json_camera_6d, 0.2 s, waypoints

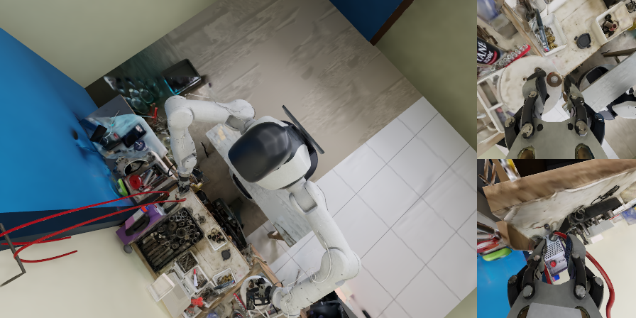R -324 196 1376, -20 80 56, 67 53 -52, 35. L 73 639 1209, -62 11 78, -6 -99 10, 31. Camera 1453, 0 -17 -99
{"right": {"position": [-0.324, 0.196, 1.376], "rotation": [0.718, -0.271, 0.641, 0.667, 0.533, -0.522], "gripper": 0.035}, "left": {"position": [0.073, 0.639, 1.209], "rotation": [-0.783, -0.016, -0.622, -0.059, -0.993, 0.099], "gripper": 0.031}}

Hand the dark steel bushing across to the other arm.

{"right": {"position": [-0.334, 0.201, 1.382], "rotation": [0.742, -0.235, 0.628, 0.628, 0.570, -0.529], "gripper": 0.035}, "left": {"position": [0.079, 0.646, 1.208], "rotation": [-0.784, 0.009, -0.621, -0.096, -0.990, 0.107], "gripper": 0.012}}
